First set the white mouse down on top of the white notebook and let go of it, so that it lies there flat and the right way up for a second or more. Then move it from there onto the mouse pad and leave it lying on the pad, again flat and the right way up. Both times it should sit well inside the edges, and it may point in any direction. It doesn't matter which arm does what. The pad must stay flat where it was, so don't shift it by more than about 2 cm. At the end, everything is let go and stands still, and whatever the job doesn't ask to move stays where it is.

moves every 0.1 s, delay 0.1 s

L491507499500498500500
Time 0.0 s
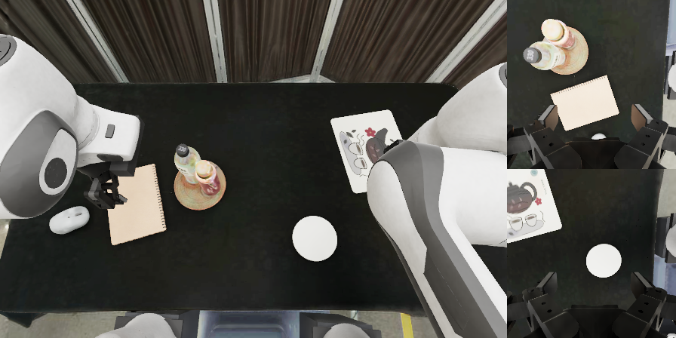C568 R562640291497600498492498400085e554554174 L437638300502600500495500400085e429554181

L483513499500497500500
L474520498500496500500
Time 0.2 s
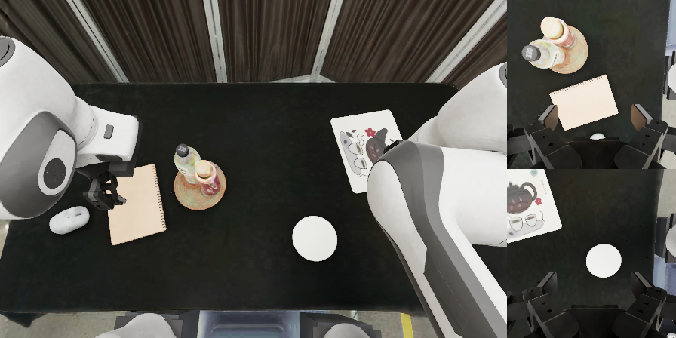C568 R562640291497600498492498400085e554554174 L436638299502600499496500400085e430554181

L474521499500495500500
L473522499501495501500
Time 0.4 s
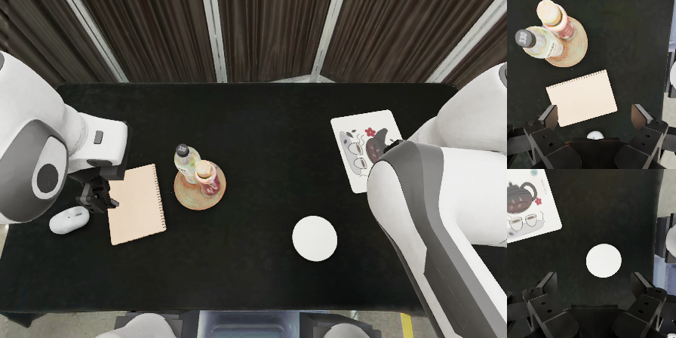C568 R562640291497600498492498400085e554554174 L429643299503600499500499400085e430554182

L473522499501495501500
L473522498500495501500
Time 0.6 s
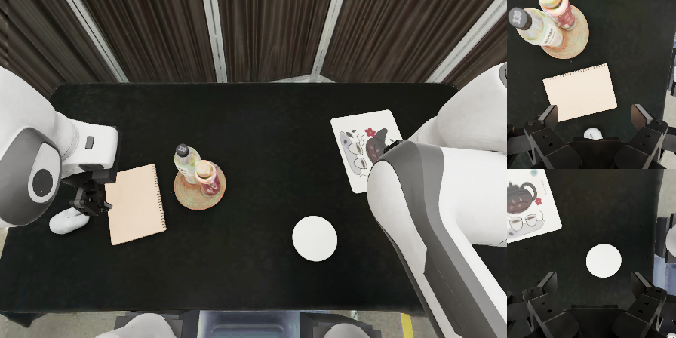C568 R562640291497600498492498400085e554554174 L425646299502600500503500400085e431553183

L473521499500495500500
L473521500500495500500
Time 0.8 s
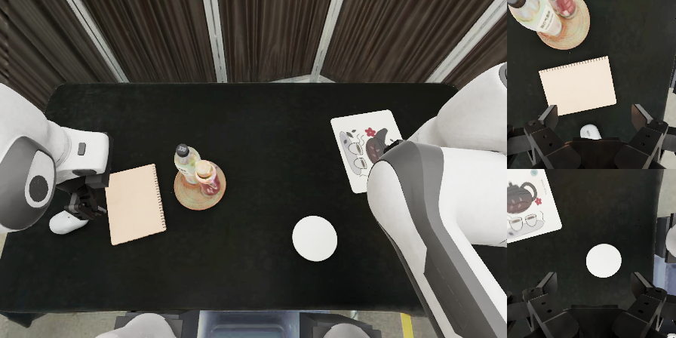C568 R562640291497600498492498400085e554554174 L418652298502600500508499400085e431553184

L473522499501495500500
L472522499500495501500
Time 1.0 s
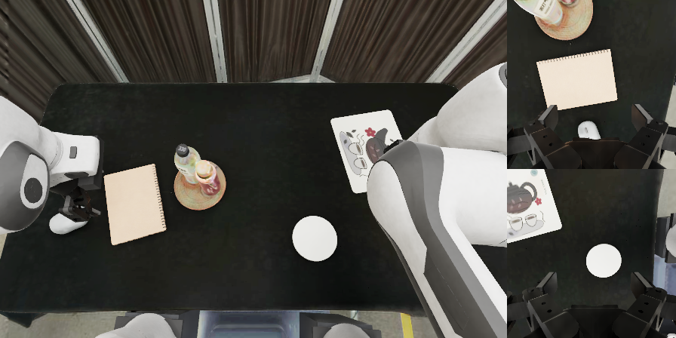C568 R562640291497600498492498400085e554554174 L413656298502600500512499401085e432551187

L473522499500495501500
L473521499500496501500
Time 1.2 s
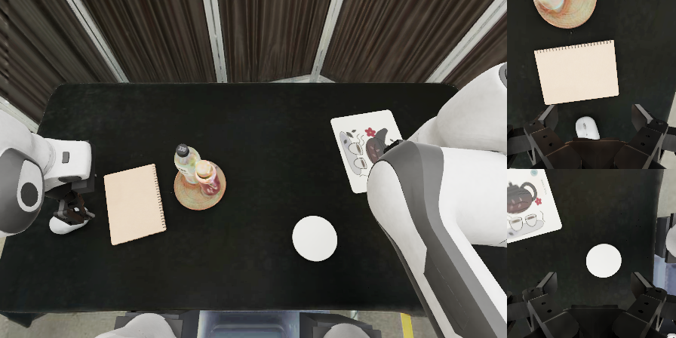C568 R562640291497600498492498400085e554554174 L407661297502600500516499401085e432550190

L473521499501496500500
L472522498500495500500
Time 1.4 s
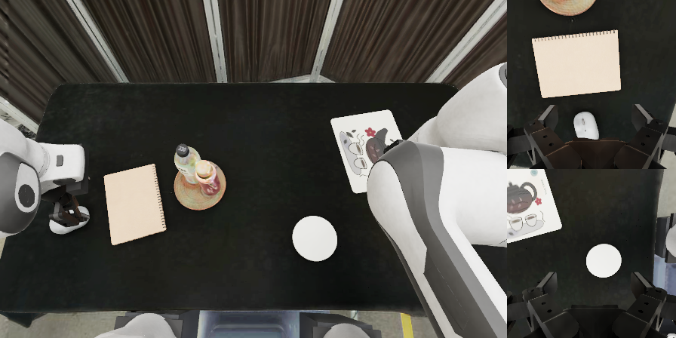C568 R562640291497600498492498400085e554554174 L402665297501600500520500402085e431549195

L472522498500495501500
L473522499500495501500
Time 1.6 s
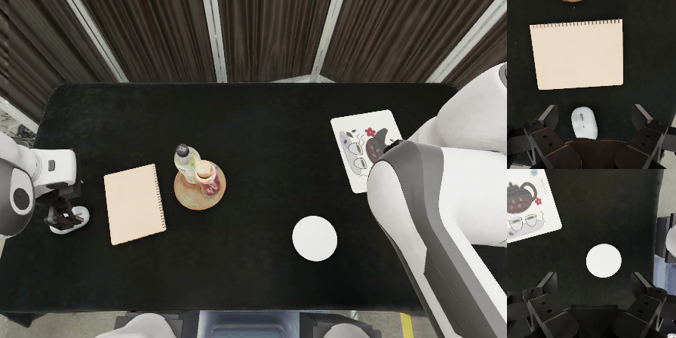C568 R562640291497600498492498400085e554554174 L396670296501600500523499403085e430548199

L473521499500495501500
L472521499500495500500
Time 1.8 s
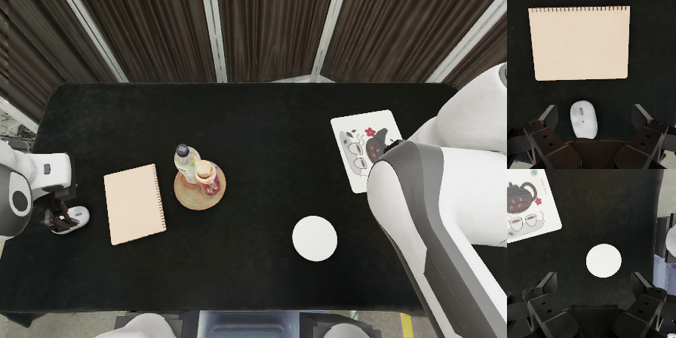C568 R562640291497600498492498400085e554554174 L391674296501600500527500404085e429547204

L472521500500495500500
L473522500500495500500
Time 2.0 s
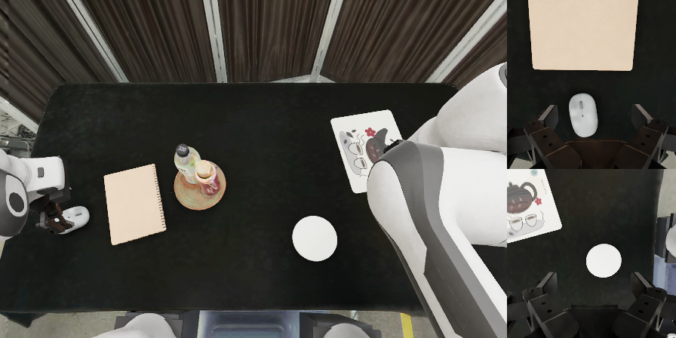C568 R562640291497600498492498400085e554554174 L385678295501600500531499405085e427546210

L474522499500495501500
L474523499501495501500
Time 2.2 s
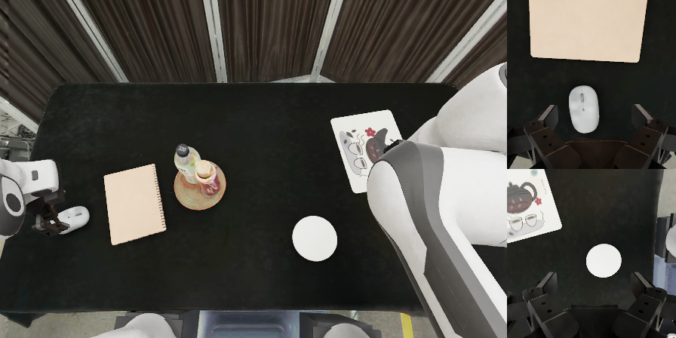C568 R562640291497600498492498400085e554554174 L379683295501600499535499406085e424546216

L475522499501495500500
L484514500
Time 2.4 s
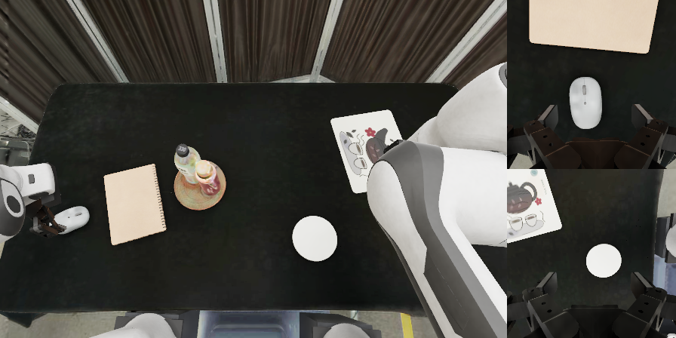C568 R562640291497600498492498400085e554554174 L376686294500600500537500407085e423547221

L488512502500498500500
L490512502
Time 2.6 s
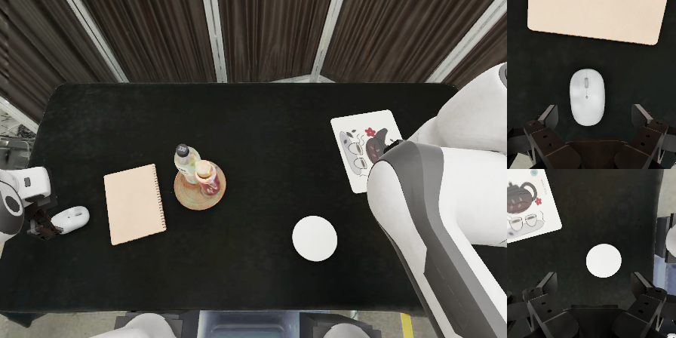C568 R562640291497600498492498400085e554554174 L371690294500600500540500408085e420547227

L487515500500498500500
L489512500500498500500
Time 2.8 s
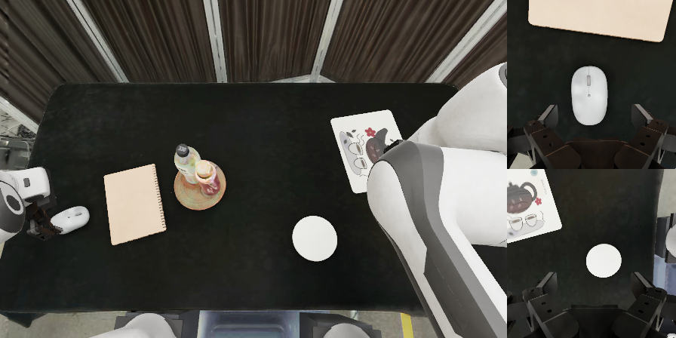C568 R562640291497600498492498400085e554554174 L369693294500600500541500409085e419548230

L494508501
L496508500
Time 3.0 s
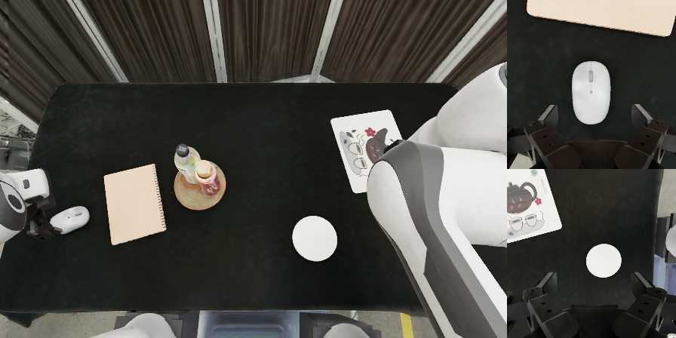C568 R562640291497600498492498400085e554554174 L367695294500600500542500409085e418549234

L496509500
L496508501
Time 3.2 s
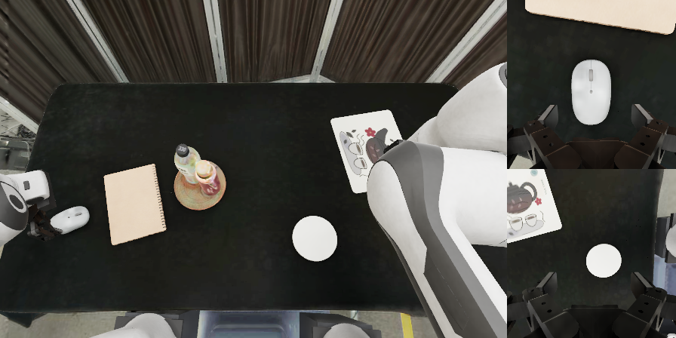C568 R562640291497600498492498400085e554554174 L366697294500600500543500410085e418549236

L496507501
L497507501
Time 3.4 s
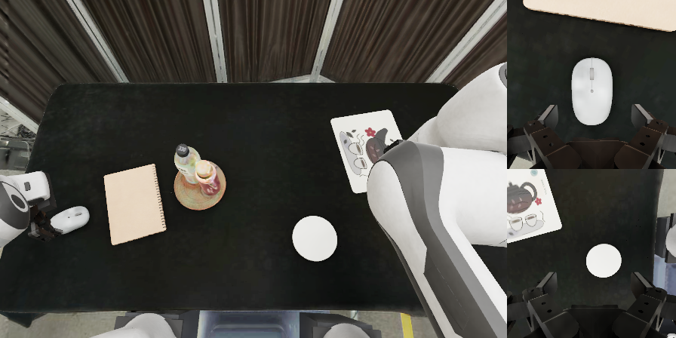C568 R562640291497600498492498400085e554554174 L366698294500600500543500410085e417550238

L497507501
L498504501
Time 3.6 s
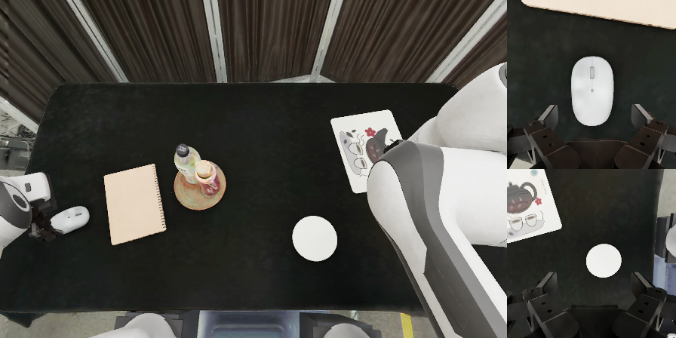C568 R562640291497600498492498400085e554554174 L365700294500600500543500410085e417551239

L499501501
hold
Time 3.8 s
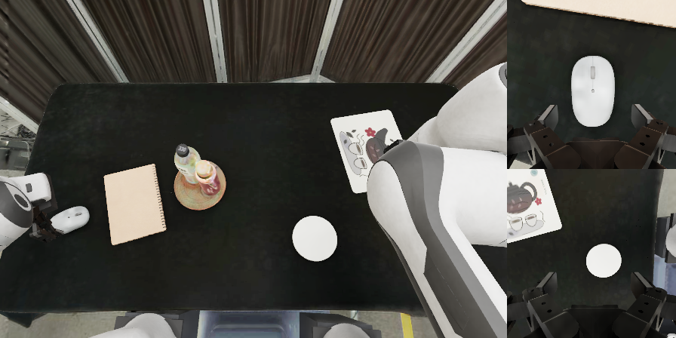C568 R562640291497600498492498400085e554554174 L365700294500600500543500410085e416551240

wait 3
L503507503
L506513504
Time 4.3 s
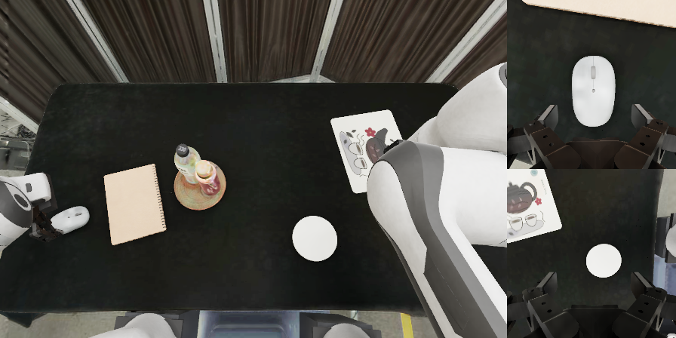C568 R562640291497600498492498400085e554554174 L365700294500600500543500409085e416551240

L505513504
L502512502
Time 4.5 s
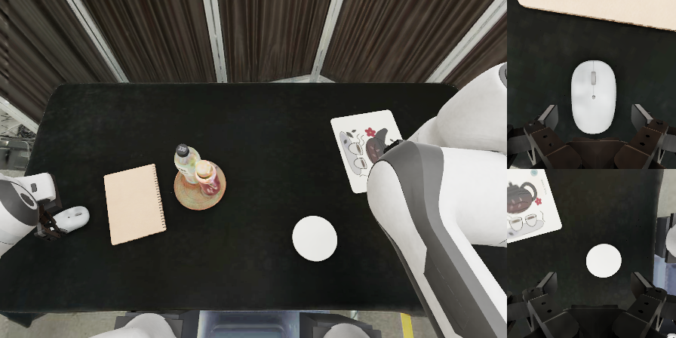C568 R562640291497600498492498400085e554554174 L367703295500600500543500410085e416552243

L500509502
L501511501
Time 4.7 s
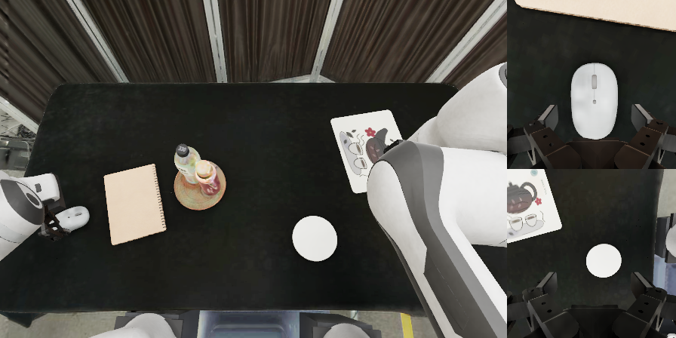C568 R562640291497600498492498400085e554554174 L367705295500600500543500410085e416553245

L501510502
L500506501
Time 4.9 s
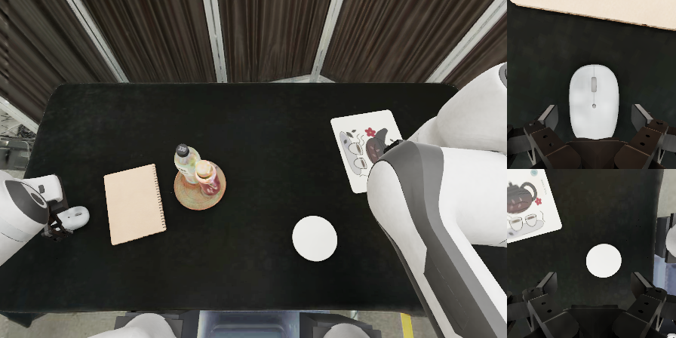C568 R562640291497600498492498400085e554554174 L367707295500600500543500410085e415554247

L499505500
L499507500
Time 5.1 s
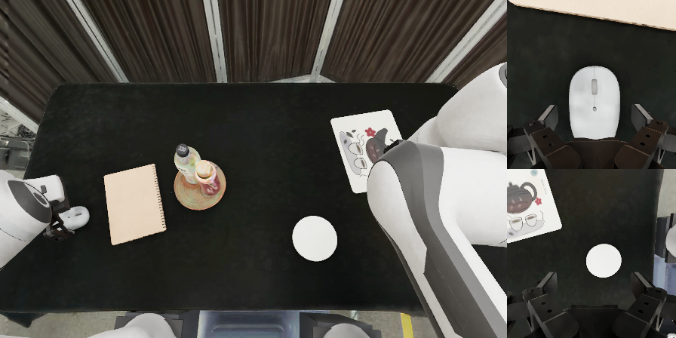C568 R562640291497600498492498400085e554554174 L367708295500600500543500410085e415554248

L499508501
L499506501500501500460
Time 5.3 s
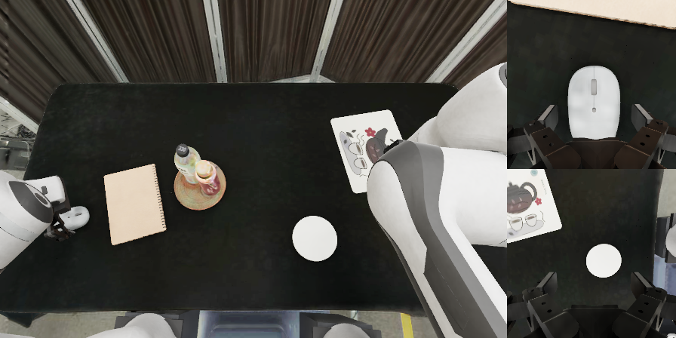C568 R562640291497600498492498400085e554554174 L367709295500600500543500410085e414555249

L499503501500501500460
L499501500500500500460
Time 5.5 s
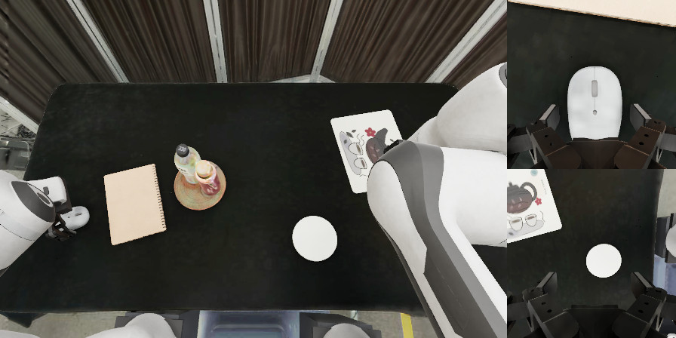C568 R562640291497600498492498400085e554554174 L367710295500600500542500409077e414556251

L500501500500500500460
L500501500500500500460
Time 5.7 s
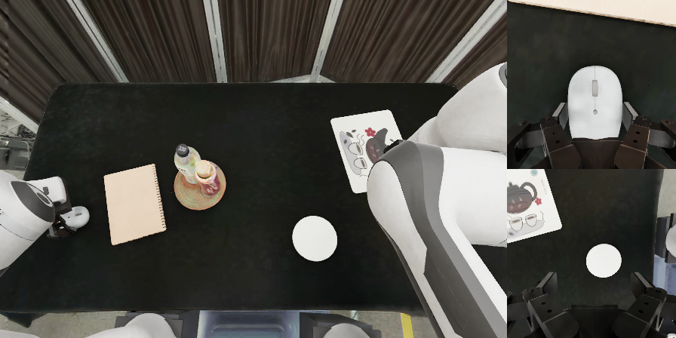C568 R562640291497600498492498400085e554554174 L367710295500600500542500409061e414556251

L500501500500500500460
L500501500500500500460
